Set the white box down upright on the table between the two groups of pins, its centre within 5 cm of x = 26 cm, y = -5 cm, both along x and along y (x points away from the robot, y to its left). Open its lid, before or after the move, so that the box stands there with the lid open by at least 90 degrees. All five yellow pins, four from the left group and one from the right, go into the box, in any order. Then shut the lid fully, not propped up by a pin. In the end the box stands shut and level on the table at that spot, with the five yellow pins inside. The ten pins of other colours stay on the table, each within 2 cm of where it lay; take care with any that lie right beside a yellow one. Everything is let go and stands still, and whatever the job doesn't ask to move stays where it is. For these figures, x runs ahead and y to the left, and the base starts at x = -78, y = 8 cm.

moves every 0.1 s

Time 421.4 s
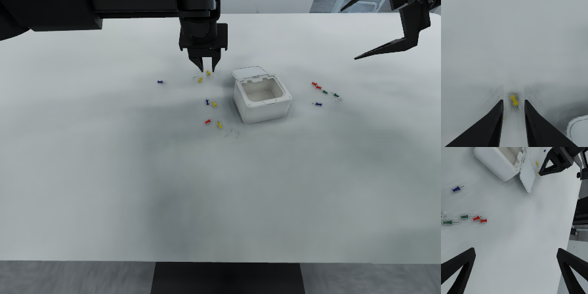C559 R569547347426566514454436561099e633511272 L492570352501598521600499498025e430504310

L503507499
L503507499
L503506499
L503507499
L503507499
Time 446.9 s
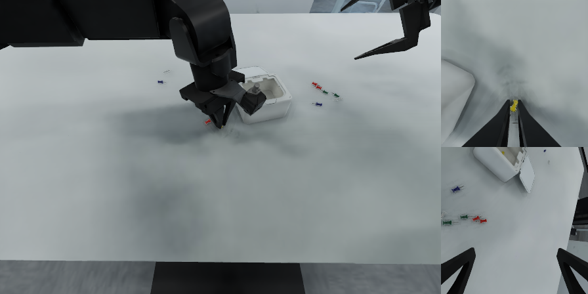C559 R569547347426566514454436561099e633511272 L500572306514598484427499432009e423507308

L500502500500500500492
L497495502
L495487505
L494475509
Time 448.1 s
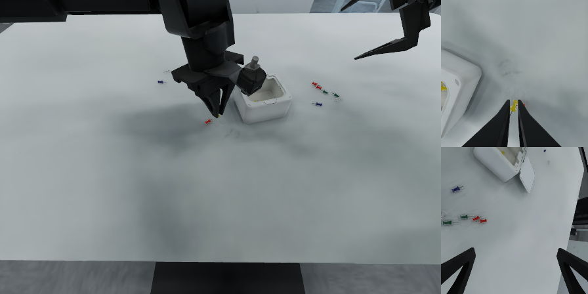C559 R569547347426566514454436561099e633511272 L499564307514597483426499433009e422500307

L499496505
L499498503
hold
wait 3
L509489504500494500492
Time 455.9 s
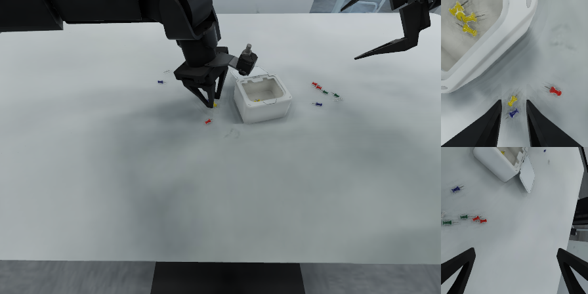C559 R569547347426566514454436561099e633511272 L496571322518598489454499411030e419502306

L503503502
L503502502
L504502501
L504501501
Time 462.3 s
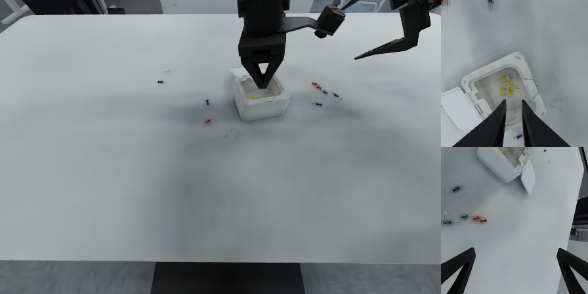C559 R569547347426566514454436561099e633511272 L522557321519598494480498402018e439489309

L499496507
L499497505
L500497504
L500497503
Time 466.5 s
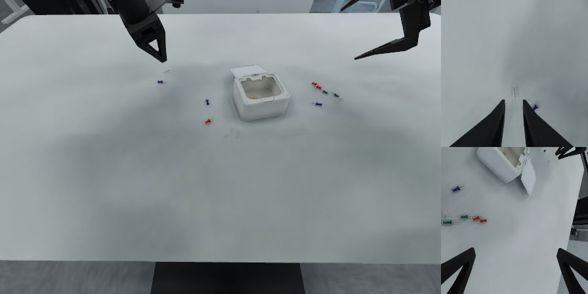C559 R569547347426566514454436561099e633511272 L463563354519597511548501412021e402494294

L498515498
L499513498
L499512498
L499512498
L499512498
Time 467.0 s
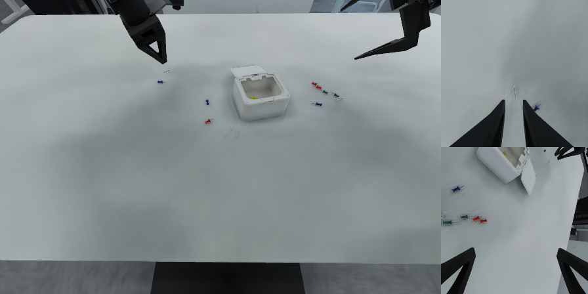C559 R569547347426566514454436561099e633511272 L463564354519597511548500412021e402495294

L499512498
L500509498
L501504499
L502502500
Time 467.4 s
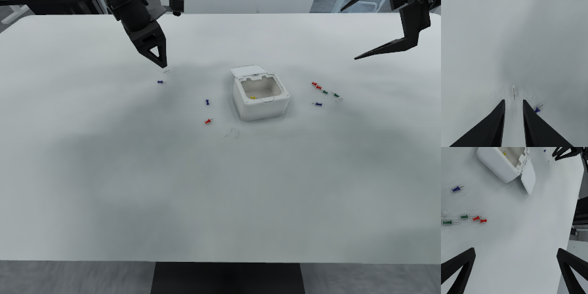C559 R569547347426566514454436561099e633511272 L462566353519598510549500413021e403495294

L502502500
L501502500
hold
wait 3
L503504502
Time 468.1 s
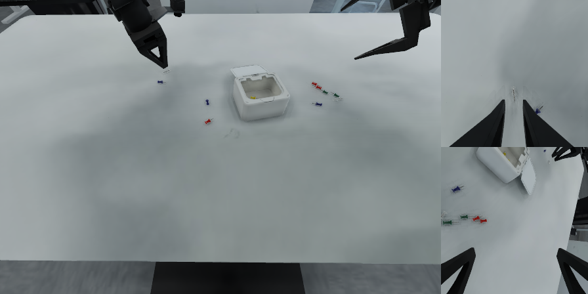C559 R569547347426566514454436561099e633511272 L463567353519598510549500413021e403496295

L507508504
L506510503
L503510502
L500507501
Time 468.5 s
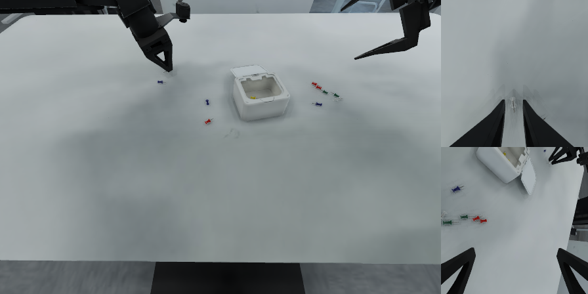C559 R569547347426566514454436561099e633511272 L465570354519598510548500412021e405497297

L500506501
L501504500
L501503500
L501502500
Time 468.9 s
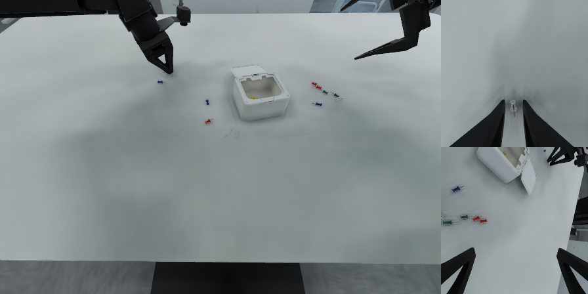C559 R569547347426566514454436561099e633511272 L465572355519598510548499413021e405498297

L501502501
L501503501
L500503500
L500502500500500500479
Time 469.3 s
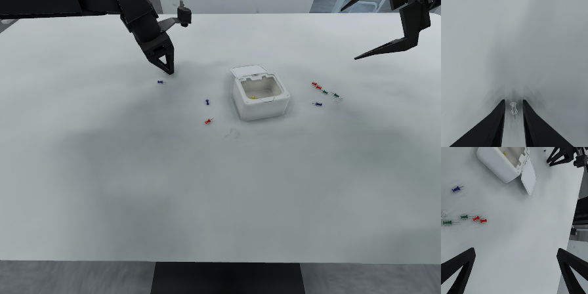C559 R569547347426566514454436561099e633511272 L465572355519598510549500413015e406498297

L500502499500500500479
L500501498499501500492
L500502498499501500495
L500501499500500500495
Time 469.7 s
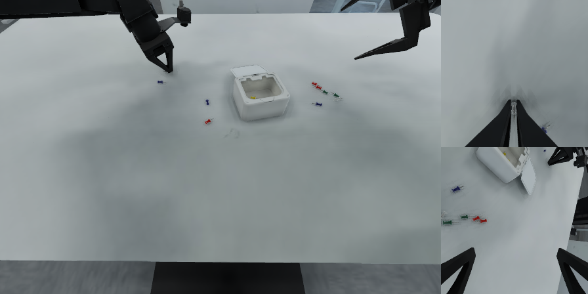C559 R569547347426566514454436561099e633511272 L465572355519598510548500413006e406498297

L500501499500500500495
L499492497
L498483496
L494471496
L493462497
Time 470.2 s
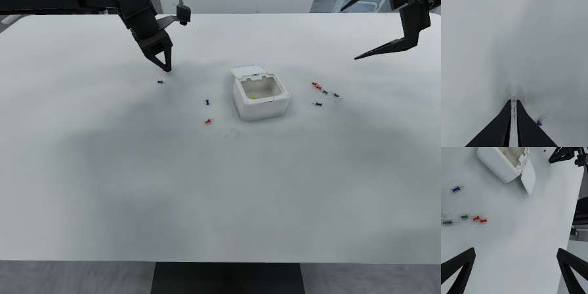C559 R569547347426566514454436561099e633511272 L464569354517598507548498413006e405497297

L494469499503500499495
L494483501
L497492499e493502495
L497492499e493502495
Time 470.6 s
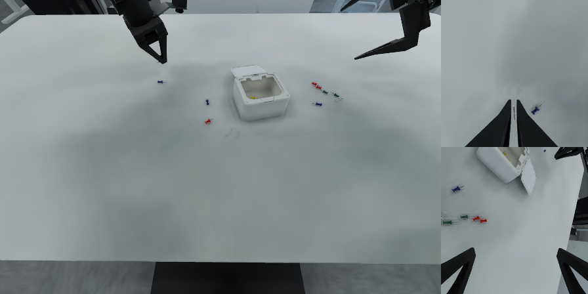C559 R569547347426566514454436561099e633511272 L464564354517598509548500413006e404495295

L498491500
L495496498
L497496499
L500496499
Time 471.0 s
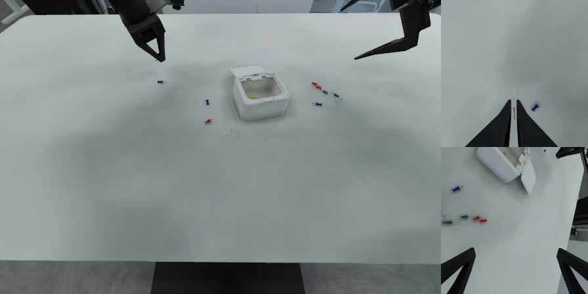C559 R569547347426566514454436561099e633511272 L463563354518598509549499413006e403495294

L501497500
L499498500
hold
hold
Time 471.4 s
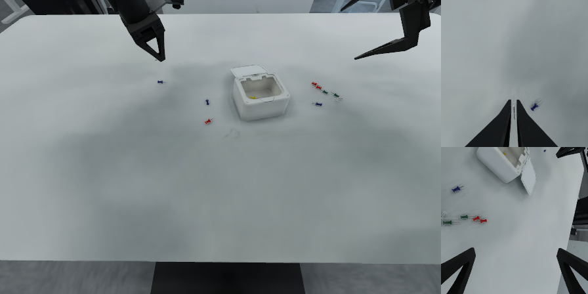C559 R569547347426566514454436561099e633511272 L463563353518598509549500413006e403495294

hold
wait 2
L515499496
L529498493
L530499491
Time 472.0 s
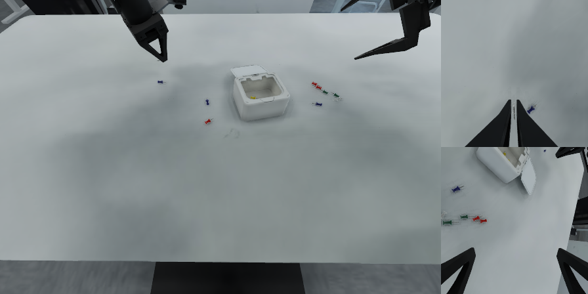C559 R569547347426566514454436561099e633511272 L466563352517598510551500414006e404495295

L539499489499503500495
L542498489
L544498487500504500495
L537507489500504500495
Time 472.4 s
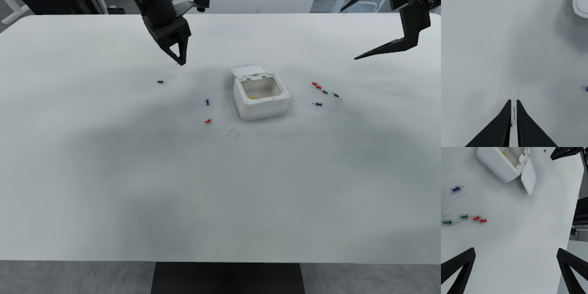C559 R569547347426566514454436561099e633511272 L478563349517598510552500414006e409494298

L528516493
L518523497
L513528498
L509524499
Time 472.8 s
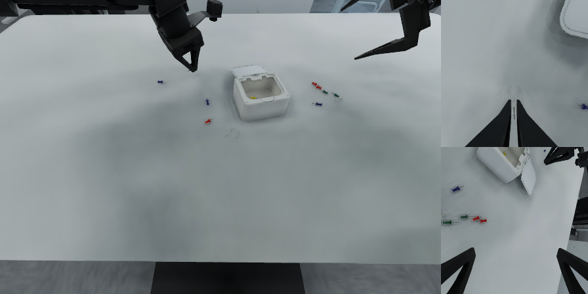C559 R569547347426566514454436561099e633511272 L483568348519598511550500414006e412496301

L507517500e506512507
L506512501e505510506
L506511500
L506506502
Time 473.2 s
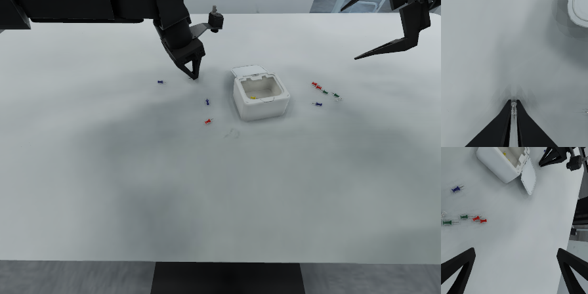C559 R569547347426566514454436561099e633511272 L483572348518598510550500413006e413499302

L506504503
L506505503500500500514
L506505503500500500511
L506505502500500500509
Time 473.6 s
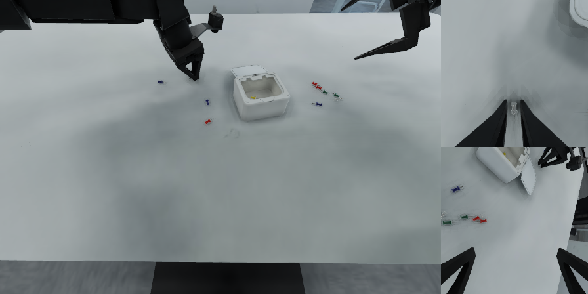C559 R569547347426566514454436561099e633511272 L483572348518598510550500413016e413499302

L506504502
L507504501
L506504501
L502495499
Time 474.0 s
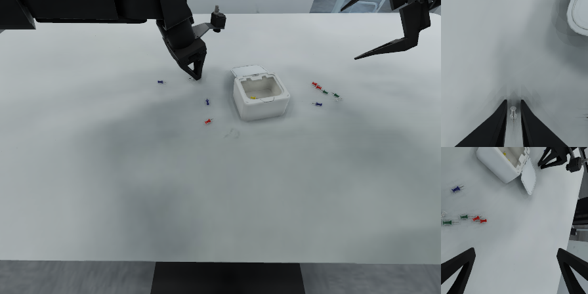C559 R569547347426566514454436561099e633511272 L484572348518598510550500413016e414499303

L499486498
L497474497
L494466498
L495469501
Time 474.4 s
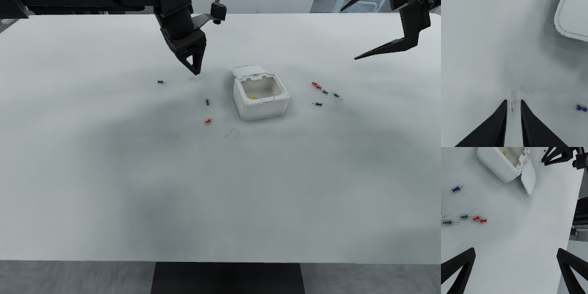C559 R569547347426566514454436561099e633511272 L485566348517598509550499413016e414497302

L495482501
L494494498
L494495498
L494495498
L494495498
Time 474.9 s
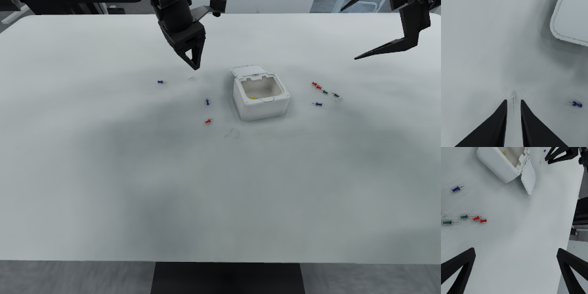C559 R569547347426566514454436561099e633511272 L484565348517598510550500413016e413495301

L495495499
L497496499
L499498499
hold
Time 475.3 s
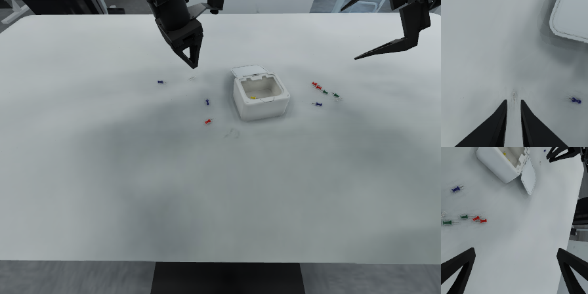C559 R569547347426566514454436561099e633511272 L483563347518598510550500413016e412495300

hold
hold
L497487494501500498515
L495474487501500497515
L495471488503501497509
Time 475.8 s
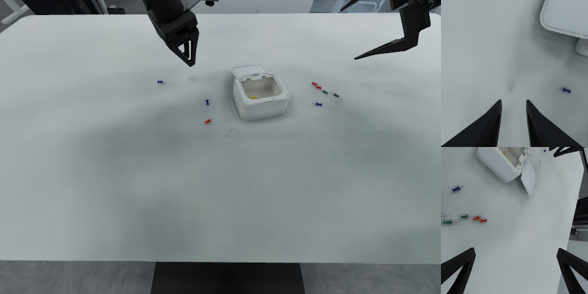C559 R569547347426566514454436561099e633511272 L481558344520597511550499414030e408492297

R489503501503496502500 L498471488504501496519
R479506501506492504500 L499472483502501496518
R476512499505490504500 L497469483502502496510
R472516498504488504500 L496467485504501496519
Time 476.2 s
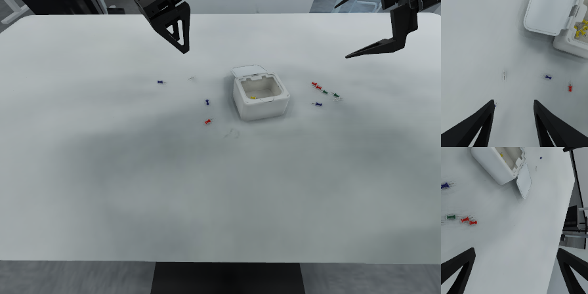C559 R564547349421560513453428551099e632513274 L480546339525596513550499413051e402488291

R471513500505487504500 L496468484503500496518
R474512500505488504500 L497469483503501496510
R476513501504489504500 L497468485504501496519
R475515501504489504500 L496468483503501496518
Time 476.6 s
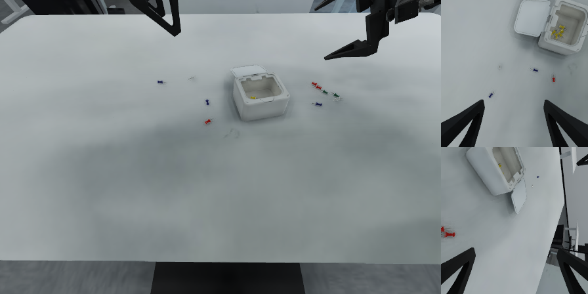C559 R554548349416554505450420533099e629516278 L478533332530594516550499413077e396484283

R477515503504490504500 L496469485503501496510e490486479
R477515502504490504500 L496469485503501496519e491486479
R477514503504490504500 L495467485504501497518
R478513503504490504500 L495473485503501497510
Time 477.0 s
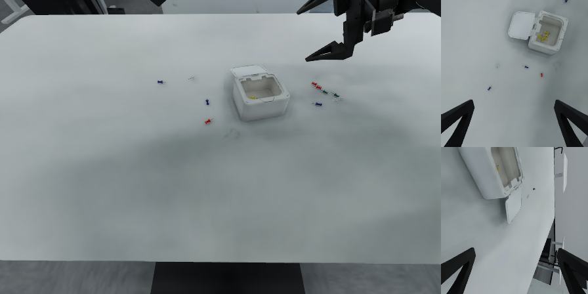C559 R545550350412548497452414518099e625520284 L476521326535592519549499413099e392479276

R474514503506488505500 L498484492502500498500
R471515503507486506500 L501493497
R468520501503491504500 L502501499
R469522500501495502500
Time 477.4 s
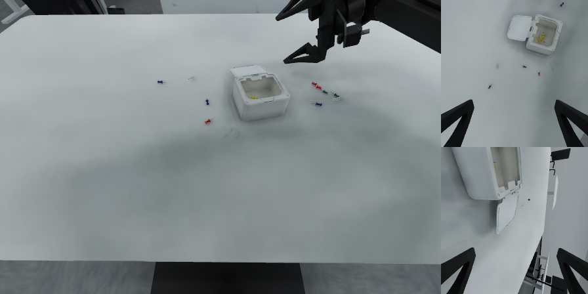C559 R534553351411543487457410502099e618524290 L475518325536591520549499413099e391478273

R472520494 Le503492497
R472520492 Le503491496
R472514488
R471509486498497500500e490513507 L501503501
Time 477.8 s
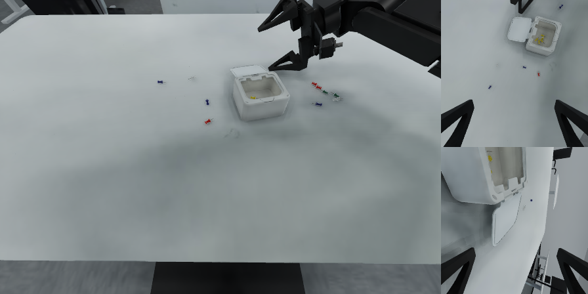C559 R526557350411544488456410502099e615527293 L475516324537591521549500413099e391477272

R471505486499497501500e489511507 L501503501
R471503488
R481503490 L501502501
R489503493
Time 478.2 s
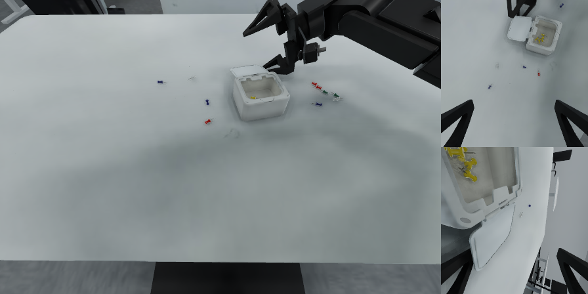C559 R518558348411543487456410501099e612529295 L475517324537591520549499413099e391477272

R496494498498499502500
R498485501498499504500
R499478505499499506500
R498475506499500507500 Le503494497
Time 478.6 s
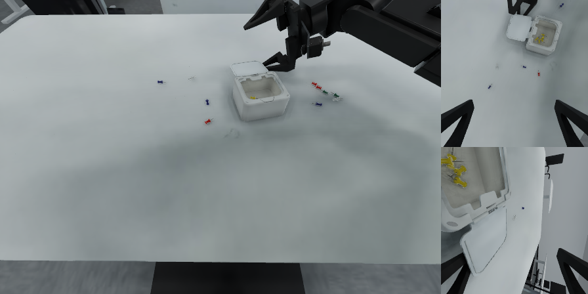C559 R518554347409538485461408504099e612529295 L475518324537591520549499413099e391476272

R499472508500501506500 Le502493497
R498470506501500506500 L499497500
R500469500501500505500
R502471495
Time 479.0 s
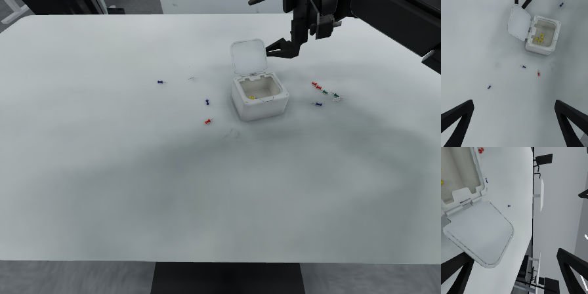C559 R518545348406532485467406505099e613527295 L476518324536591520549500413099e392475272

R504474487
R505475482
R508480479
R507484476
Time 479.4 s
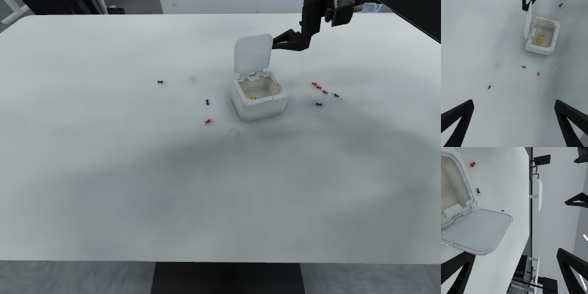C559 R520538342406531485468405506099e617524291 L476517324536591520549500413099e392475271

R507490474
R507495473
R517496479
R527496486
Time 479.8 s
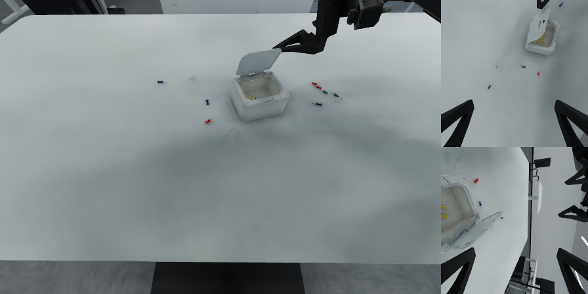C559 R525535334406532485468405503099e623523286 L476517324536591520549500413099e392475271

R534490498
R534484505500501499500
R530481509
R522481511502502500500e505495494
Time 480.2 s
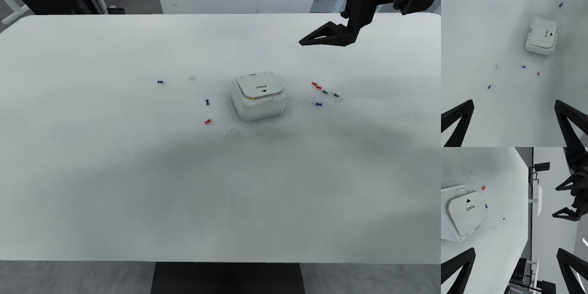C559 R535530333407532483467406503099e628520281 L476517324536591520549500413099e392474271

R518484509501503499500e504496495
R513484505 Le501496497
R512484504 Le501495497
R513483505
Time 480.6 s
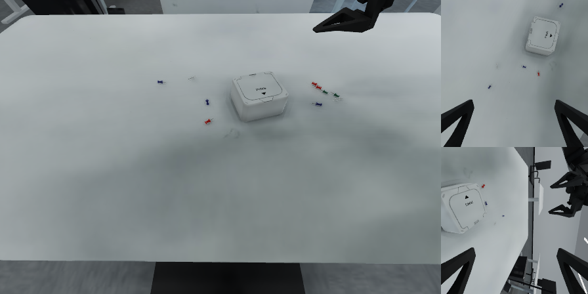C559 R539526334407533483466406504099e629519279 L475517324537591520549500413099e392474271

R511486504502502499500
R509489504 L501502500
R508488503 L501502500
R509490504
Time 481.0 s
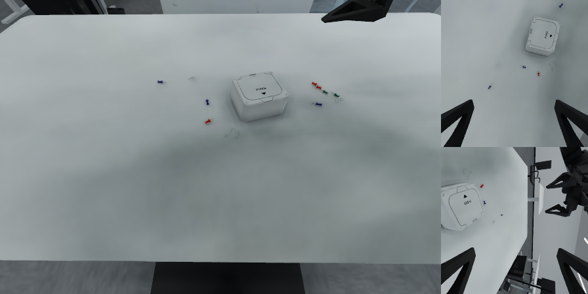C559 R541522335407534483465406504099e629517279 L475517324537591520549500413099e392473271

R510490504
R509490504
R507492503
R505495503
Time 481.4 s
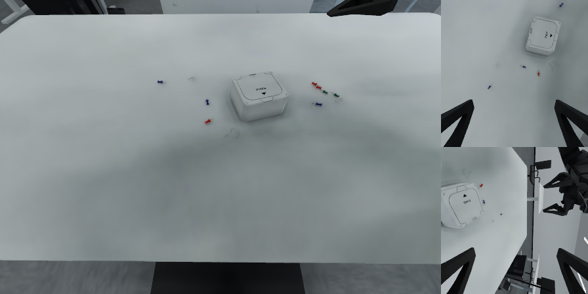C559 R542521335407534484465406504099e629516278 L475517324537591520549500413099e392473271

R505496502
R505496502
R505496502
R504496502
R503497502
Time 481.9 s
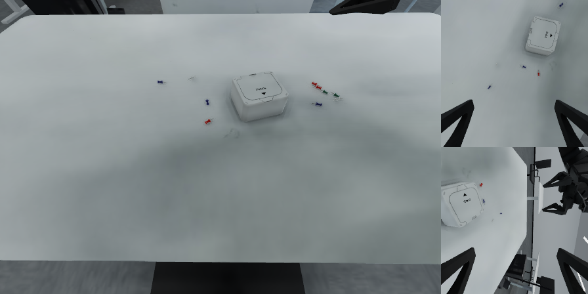C559 R543520335407534485465406503099e629515278 L475517324537591520549499413099e392473271

R502498502
hold
hold
hold
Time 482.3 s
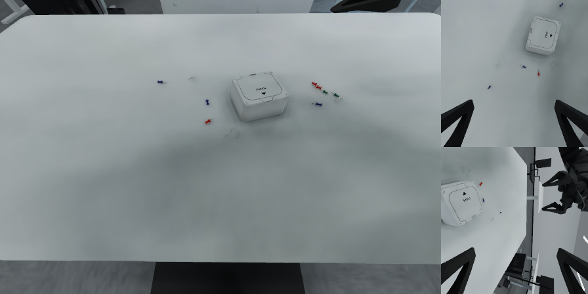C559 R544520336407534485465406503099e630515278 L475517324537591520549499413099e392473271

hold
hold
hold
hold
